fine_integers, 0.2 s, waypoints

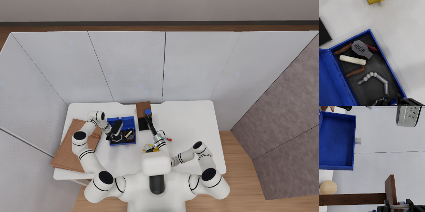R 440 58 235, 90 44 1, -1 -1 100, 35. L 373 308 75, -4 -8 -100, -93 37 0, 17. Camera -106 12 1395, 49 -3 -87, -3 -100 2
44016,5813,23459,9488,15274,15478,3475,37338,30818,7524,17161,-25382,715,1734

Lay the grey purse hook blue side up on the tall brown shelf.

44106,5884,23066,9498,15312,15465,0,37339,30818,7525,17153,-25385,719,1800
